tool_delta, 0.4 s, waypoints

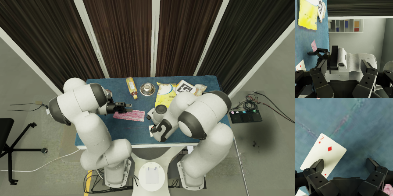R 78 1183 392, 0 100 0, 70 0 71, 85. L -120 1002 470, 100 0 2, 0 -100 0, 68. Camera 1189, 0 88 48, 100 0 0

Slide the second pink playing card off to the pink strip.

R505496503498500495500 L500500500500501501501
